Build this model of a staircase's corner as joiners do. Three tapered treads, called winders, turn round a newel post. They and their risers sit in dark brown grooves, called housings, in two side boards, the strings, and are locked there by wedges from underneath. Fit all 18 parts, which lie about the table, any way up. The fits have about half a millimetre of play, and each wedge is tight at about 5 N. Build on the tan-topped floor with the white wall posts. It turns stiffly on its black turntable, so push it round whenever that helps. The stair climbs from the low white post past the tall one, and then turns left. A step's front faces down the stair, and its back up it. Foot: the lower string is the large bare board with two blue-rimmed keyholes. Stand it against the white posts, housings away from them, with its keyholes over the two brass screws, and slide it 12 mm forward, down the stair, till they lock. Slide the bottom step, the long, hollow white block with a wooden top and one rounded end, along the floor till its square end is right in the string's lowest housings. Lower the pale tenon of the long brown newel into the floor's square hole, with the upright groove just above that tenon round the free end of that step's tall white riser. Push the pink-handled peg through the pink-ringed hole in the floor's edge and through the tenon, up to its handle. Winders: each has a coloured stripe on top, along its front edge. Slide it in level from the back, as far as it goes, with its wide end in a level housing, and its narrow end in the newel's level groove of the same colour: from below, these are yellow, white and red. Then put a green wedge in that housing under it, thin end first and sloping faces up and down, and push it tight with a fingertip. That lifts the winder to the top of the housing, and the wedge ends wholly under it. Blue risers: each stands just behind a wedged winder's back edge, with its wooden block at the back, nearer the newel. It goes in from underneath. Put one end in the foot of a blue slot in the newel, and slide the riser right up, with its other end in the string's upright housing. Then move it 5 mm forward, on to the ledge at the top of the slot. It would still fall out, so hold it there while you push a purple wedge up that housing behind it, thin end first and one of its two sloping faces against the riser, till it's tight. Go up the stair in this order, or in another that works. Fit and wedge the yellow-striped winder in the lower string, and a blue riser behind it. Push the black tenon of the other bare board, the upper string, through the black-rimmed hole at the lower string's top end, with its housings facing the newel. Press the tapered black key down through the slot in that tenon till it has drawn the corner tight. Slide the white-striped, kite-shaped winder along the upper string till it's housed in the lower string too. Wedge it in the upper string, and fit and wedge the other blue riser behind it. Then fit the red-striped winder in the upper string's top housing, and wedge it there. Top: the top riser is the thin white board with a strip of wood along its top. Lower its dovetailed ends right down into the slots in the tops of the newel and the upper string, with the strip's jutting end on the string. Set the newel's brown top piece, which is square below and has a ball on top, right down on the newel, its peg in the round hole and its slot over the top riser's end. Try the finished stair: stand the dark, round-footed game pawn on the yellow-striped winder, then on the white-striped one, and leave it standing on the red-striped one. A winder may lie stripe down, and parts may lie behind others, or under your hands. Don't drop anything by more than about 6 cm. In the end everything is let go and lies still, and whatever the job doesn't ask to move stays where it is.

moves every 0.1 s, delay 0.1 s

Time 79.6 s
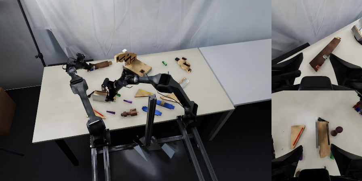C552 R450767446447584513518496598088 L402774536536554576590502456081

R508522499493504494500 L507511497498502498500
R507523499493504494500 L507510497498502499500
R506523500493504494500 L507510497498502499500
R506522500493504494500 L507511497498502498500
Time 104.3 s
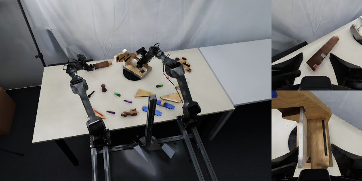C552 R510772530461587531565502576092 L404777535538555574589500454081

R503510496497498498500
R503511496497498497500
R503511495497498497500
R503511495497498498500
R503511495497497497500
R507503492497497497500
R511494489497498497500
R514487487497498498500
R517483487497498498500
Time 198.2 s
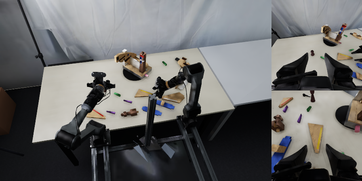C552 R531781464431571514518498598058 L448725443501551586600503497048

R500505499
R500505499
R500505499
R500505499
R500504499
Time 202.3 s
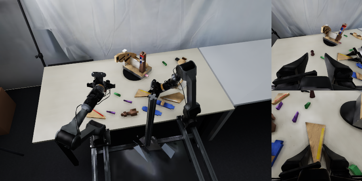C552 R524789465431571513518499598038 L448725443501551586600503497048

R498477502 L518501515501501488480
R490468511500505503490 L525500520502501483491
R483464518500508505490 L528499522502501480500
R481466520500509506490 L525497520502501481500
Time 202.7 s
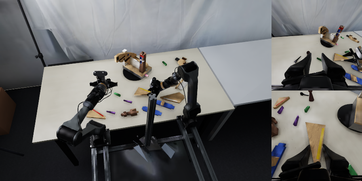C552 R522784467431571515521500598038 L454726447508550586600493495029

R479467521499510507490 L523496519502500482500
R477467521499510509490 L521496519502499482500
R474466522499510510490 L520496520502499481500
R481473516500508508490 L514496514502499487500
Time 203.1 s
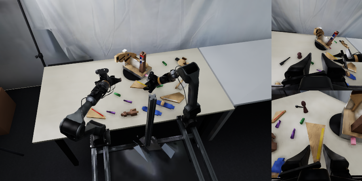C552 R514774475428566523532503595038 L462727454518547586596472496029

R480470515499508508490 L515496513502500487500
R478466515498509510490 L516498514500499484500
R474460517498510512490 L520497517501500483500
R481468513498508509490 L515496513501500487500
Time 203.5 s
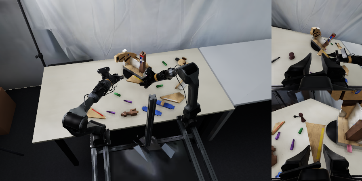C552 R507766480425560528540508591038 L467728459524545586591459496029

R481467511498508510490 L512496513501499486500
R479464510497508511490 L512496515501498485500
R475458511497509513490 L513496518501497482500
R482466508498506510490 L510495513502498486500
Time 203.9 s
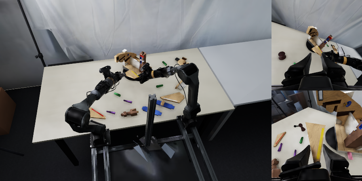C552 R500758483422554533547515587038 L471729463529542586585447497029

R482464507497506511490 L508494514502497486500
R480461506496506512490 L507494516502496485500
R476455506496507514490 L506495519502495484500
R483463504497506511490 L504494515503496489500
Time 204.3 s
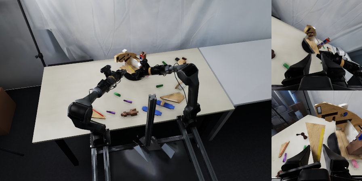C552 R493749486419547536551524583038 L474729468533538587575434501029

R484463502497505511490 L501494518504494487500
R485464501496505511490 L500494520504493486500
R485464501497504511490 L499494520504493485500
R491472500498503508490 L499495521504494486500
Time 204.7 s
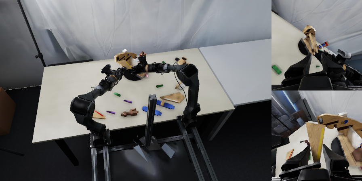C552 R488741487417540538552533579038 L476730473532532589565424504029

R496481500500502505490 L500495521503494486500
R499487500500501503490 L500496519503495487500
R500488500 L499495514503496490500
R500488500 L499495512502497493500
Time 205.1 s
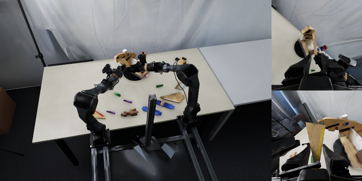C552 R487739487417539539553535577038 L476731479532528591555417506029

R500488500 L499495511502498496500
R500488500 L499496511502498497500
R500489500 L499496511502498497500
R500489499 L499496510502498497500
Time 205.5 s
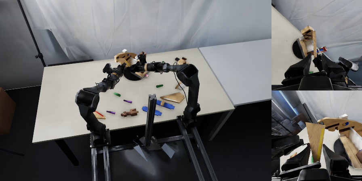C552 R487739487417539539553536577038 L477731482531527591553416507029

R500489499 L499496509502498497500
R500489499 L498495506502498497500
R500489499 L498494504502499498500
R500489499 L497494503502499498500
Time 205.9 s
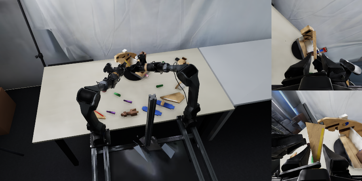C552 R487738487417539539553536577038 L478731483531526591552415507029

R500491500 L497494503502499498500
R500493500 L498495502
R500496500 L498495502
R500498500 L498495502
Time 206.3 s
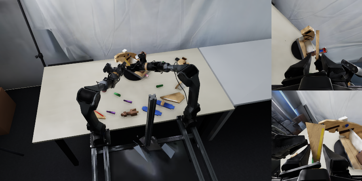C552 R487736487416537540552536577038 L477731484531526591551414508029

L498495502
L498495502
L498495502
L498495501
L498494501
L499495501
L499496501
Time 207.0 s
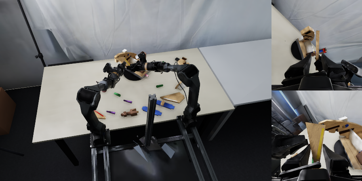C552 R487736487416537540552536577038 L477731484531526592550414507029

L499496501
L499496501
L499496501
L499496501
L499496501
L499496501
L499496501
L499497500
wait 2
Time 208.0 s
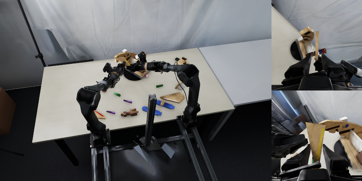C552 R487736487416537540552536577038 L477730484531525592550414507029

hold
L502500506
L504502512
L503502511
L503504510
L503504510499499501500
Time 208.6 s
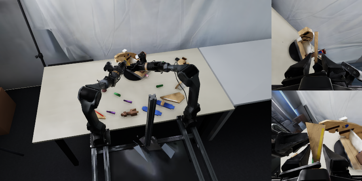C552 R487736487416537540552536577038 L478731487531524592550414506029

L504504510
L503504510
L503505507
L504505507
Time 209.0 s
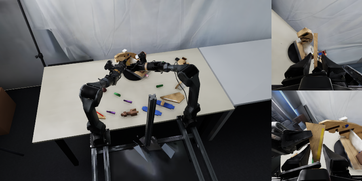C552 R487736487416537540552536577038 L479731491530524592551414506029

L504505507
L504505507
L503504504
L502504502
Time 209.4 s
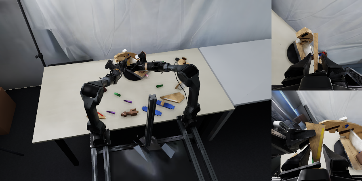C552 R487736487416537540552536577038 L479732493530524592551414506029

L501503500
L501503500
L501502500499500499472
L501502500499500499472
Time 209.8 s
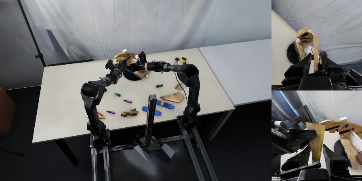C552 R487736487416537540552536577038 L479732493530525592551414506021

L501502500499500499487
L501502500499500499491
L502502500499500499491
L501502500499500500491
L501502500
L501502500
L501502499
L502502499
L502502500
L502502500
L502502499
L502502499
L502502500
L502502500
L502502499
L501502499
L502502500
L502502500
L502502499
L502502499
L502502500
L502502500
L501502499
L502502499
L502502500
L501502500
L502502499
L502502499
L502502500
R500500500500500500514 L502502500
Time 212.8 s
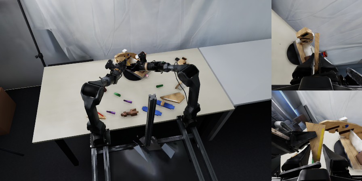C552 R487736487416537540552536577038 L479732493529525592551414507010

R500500500500500500513 L502502499
R500500500500500500509 L502502499
L501502499
L502502499
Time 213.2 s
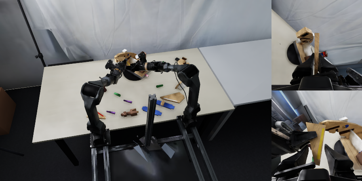C552 R487736487416537540552536578050 L479732493530525592551414507010

L502502499
L502502499
L502502499
R510496497 L502502499
R520493493
R530487495503504499500 L496508497497497497491
R535483499505507499500 L491514493494495494491
R526488502505506499500 L492513494495496495491
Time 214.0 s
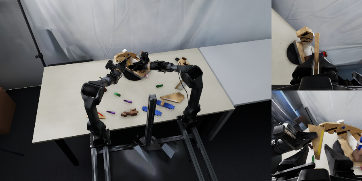C552 R494730485416535542553533578050 L479733493528526592548413510010

R527487509507510498500 L490519490492495493491
R530485514508513498500 L488523487490493490491
R528487514507513498500 L488522487490493490491
R532486513507514497500 L487522485490492490491
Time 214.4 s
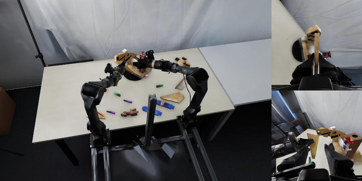C552 R501723487421530554561525575050 L476740490525533591540411521010

R537486512507515496500 L486522483490492489491
R535489511506515496500 L487520484491492490491
R539491507505515495500 L487523482490491489491
R542494502504515494500 L485525480489490489491
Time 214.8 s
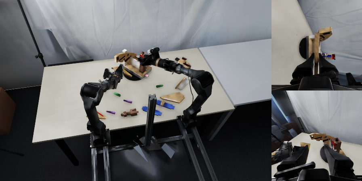C552 R510717489429527565570517569050 L473746485521538590530410531010

R538497500502513494500 L488521482490492491491
R539500498501513493500 L488521481490492491491
R542501495500513493500 L488522480490491490491
R543502494500513493500 L487522480491491490491
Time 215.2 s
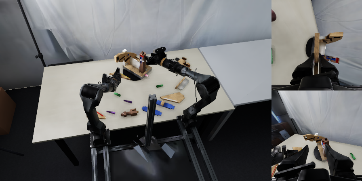C552 R523713488442527577581509558050 L468754479516547587516412545010

R544505492499513492500 L487522479491490491491
R545507489498513492500 L487522479491490491491
R545509487497512491500 L487521479491490491491
R544513484495511491500 L488520480491490491491
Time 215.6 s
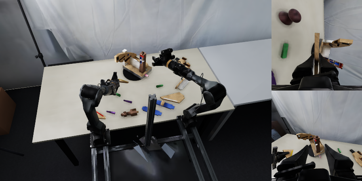C552 R537711484455529584588502547050 L464761473511554583503416554010

R543516481493510492500 L488518481492490492491
R542519479493509492500 L488518482493490492491
R528516486494506494500 L492512487495493495491
R521520481493503494500 L497504501500496497491
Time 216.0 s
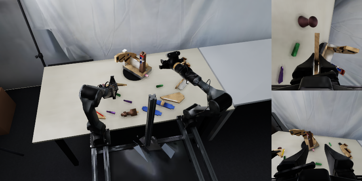C552 R548713478464535586592498539050 L461766469508559580492420559010

R519523474491501494500 L500498514504498499491
R521527468490500493500 L501496522507498500491
R516527469490499494500 L505491533511500502491
R511527471490497495500 L508487539514501503491
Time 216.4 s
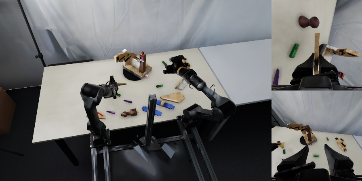C552 R555718469467544584592495539050 L461767474505556583489418556010

R508525474491496495500 L510485542516502504491
R504519482493497496500 L512485542517503503491
R503513491495499498500 L514485542517503503491
R502509497497500499500 L515486539516503503491
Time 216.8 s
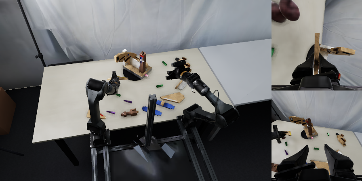C552 R557722462465549580590494542050 L465764488505542591493410542010

R501508498 L517487538518504503491
R501508499 L519488538519505503491
R501507499 L518489532517505502491
R501507499 L518490527516505501491
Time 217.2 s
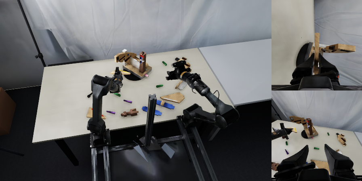C552 R557722462465549580590494543050 L470762501507525596498403526010

R501507499 L517491522514504501491
R502507499 L516492519513504500491
R502507499 L514493515511504500491
R501507499 L511493511509503500491
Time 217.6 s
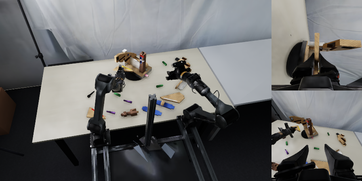C552 R557722462465549580590494543050 L474762508510513599500401513010

R501508499 L510493508508503500491
R501507499 L509494507508503500491
R502507499 L509495507508503500491
R502507500 L510495507507503500491
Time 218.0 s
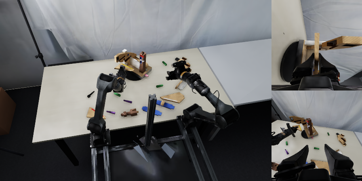C552 R557722462465549580590494543050 L476762511512507599501400507010

R501507499 L510494506507503500491
R501507499 L509494505507503499491
R501507499 L507494503505503499491
R501507500 L505494501504502499491
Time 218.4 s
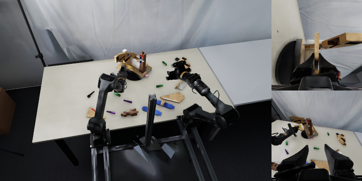C552 R557722462465549580590494543050 L478762512513502599501400502010

R502507500 L504495500503502500491
R501507499 L503495500
R501507499 L503495500
R501507499 L503495500
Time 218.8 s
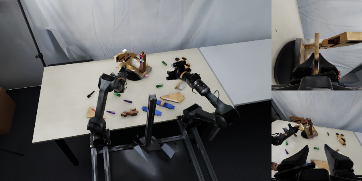C552 R557722462465549580590494543050 L478762513514501599501400501010

R501507500 L502494500
R501507499 L502495500
R501507499 L501497500
R501507499 L500497500
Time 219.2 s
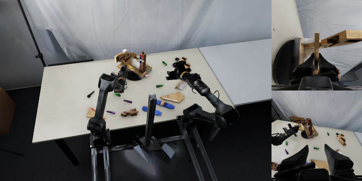C552 R557722462465549580590494543050 L479761513515500599501400500010

R501507499 L500497501
R501507499 L500498500
R501507499 L500497500
R501507499 L500498500
R501507499
R501507499 L500498500
R501505500 L500498500
R500503500 L500498500
